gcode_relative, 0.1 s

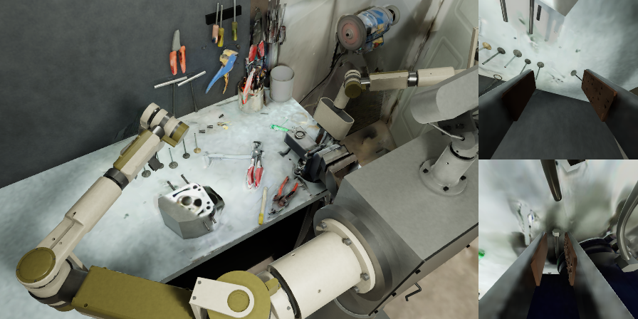R 499 -279 30, -1 24 -97, -100 -4 0, 21. L 575 376 235, 34 16 -93, -43 90 0, 59. Camera -121 442 1069, 54 -31 -78, -50 -86 0

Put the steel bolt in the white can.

T1 G91 G1 X0.0 Y0.3 Z-1.5 A0.0 B0.0 C0.0 S19.8
T2 G91 G1 X0.0 Y0.0 Z0.0 A0.0 B0.0 C0.0 S59.8
